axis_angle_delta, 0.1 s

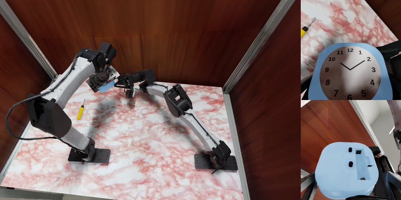R 324 214 191, -52 83 18, -63 -52 57, 98. L 306 250 215, 30 16 -94, 69 -72 10, 94. Camera -190 -4 849, 54 3 -84, 5 -100 0

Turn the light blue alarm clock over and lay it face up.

right position: 2.3 -4.5 0.6; rotation: -0.69 0.63 -0.34 9.9
left position: -0.1 0.8 0.2; rotation: 0.84 -0.33 0.44 3.0; gripper: 8.7
